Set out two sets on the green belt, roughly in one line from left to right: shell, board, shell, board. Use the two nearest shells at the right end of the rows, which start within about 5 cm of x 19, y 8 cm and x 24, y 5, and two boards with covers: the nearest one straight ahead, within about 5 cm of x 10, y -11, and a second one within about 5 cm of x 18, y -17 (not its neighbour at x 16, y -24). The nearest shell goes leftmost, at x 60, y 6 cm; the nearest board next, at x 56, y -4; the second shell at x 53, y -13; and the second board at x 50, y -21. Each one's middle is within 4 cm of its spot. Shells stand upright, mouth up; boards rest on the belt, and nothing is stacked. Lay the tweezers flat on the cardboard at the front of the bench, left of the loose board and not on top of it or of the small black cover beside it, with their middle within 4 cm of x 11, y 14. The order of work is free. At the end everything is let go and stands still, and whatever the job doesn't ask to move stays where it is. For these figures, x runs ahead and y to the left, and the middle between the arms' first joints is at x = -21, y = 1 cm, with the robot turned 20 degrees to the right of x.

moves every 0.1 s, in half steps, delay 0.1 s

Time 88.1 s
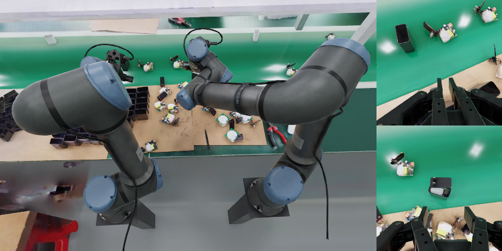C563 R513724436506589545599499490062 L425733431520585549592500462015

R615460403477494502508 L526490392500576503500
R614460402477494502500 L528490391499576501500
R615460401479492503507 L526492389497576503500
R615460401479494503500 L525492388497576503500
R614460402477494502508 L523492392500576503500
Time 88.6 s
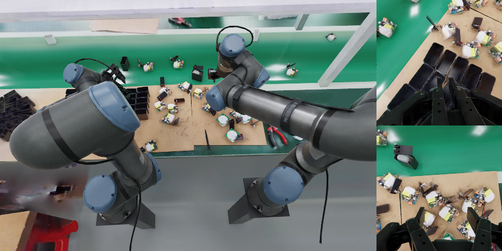C563 R539715413503596528600499495072 L431731406543586528554500416015

R614462402479494500500 L522492393500574503500
R614462402479492500508 L518494416500558503500
R615462401477492502500 L513494437500544503500
R614460402477494502508 L506496471500520500500
R612462403479494503500 L503496489500510500500
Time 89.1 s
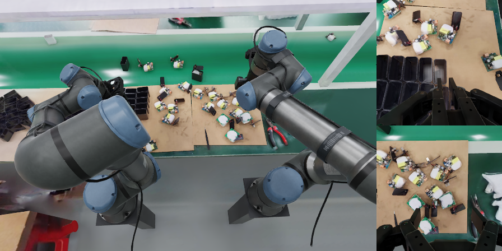C563 R565707391501599511600499501082 L436730387550587505510500401015

R588466425484496501505 L500498500
R566474442487496501500
R532484473494498500500
R515492489
hold
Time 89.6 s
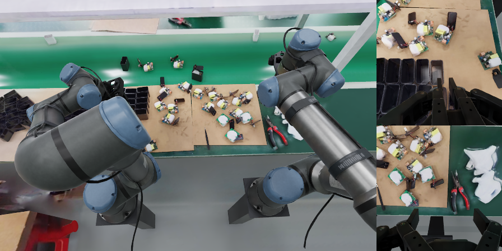C563 R582702376501600499600499504087 L436730386550586504508500400015

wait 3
L511520501
L524540503500496500500
L532552503
L532550503
L527542503
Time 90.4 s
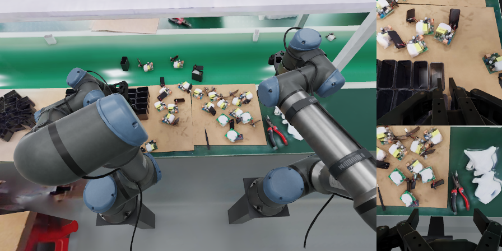C563 R581701377501600500600499504087 L439736386550587505510500400015

L523536501
L518530502
L517528501
L513518502500500500486
L506510500500500500486
